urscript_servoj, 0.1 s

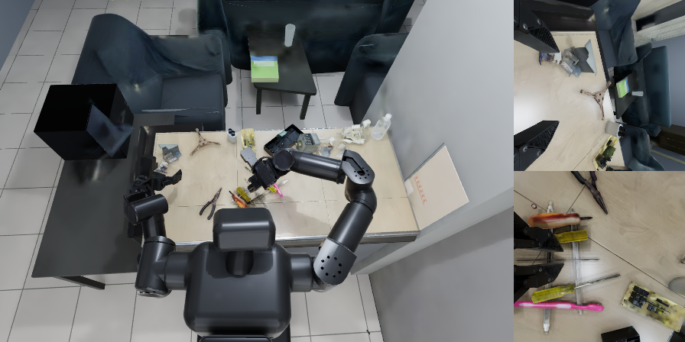R joints -94 -34 100 -103 -138 48 -53, 415 -36 75, 20 15 -97, 59 -81 0, 19. L joints -2 11 17 -134 -29 72 -61, 484 333 114, 78 -23 -59, -28 -96 0, 103. Camera -140 -28 1260, 47 -1 -88, 2 -100 2
servoj([-1.6394, -0.5998, 1.7495, -1.8064, -2.4151, 0.8406, -0.9258]) # right
rq_move(208) # right
servoj([-0.0435, 0.1883, 0.2930, -2.3455, -0.5029, 1.2491, -1.0611]) # left
rq_move(0) # left

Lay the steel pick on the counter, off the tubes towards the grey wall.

servoj([-1.6409, -0.6186, 1.7460, -1.8199, -2.3886, 0.8528, -0.9051]) # right
rq_move(209) # right
